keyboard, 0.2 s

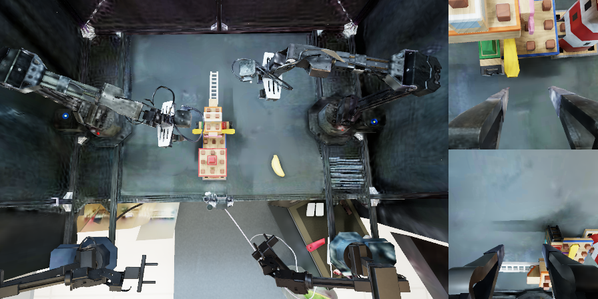R 130 824 369, -27 96 0, 1 0 -100, 47. L -135 877 228, 52 85 -7, -5 -5 -100, 39. Camera 1035, 1 98 19, 100 -1 0

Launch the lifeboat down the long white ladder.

R> d1 w1 L> d3 f4 w4 i1 q1 j1 x1
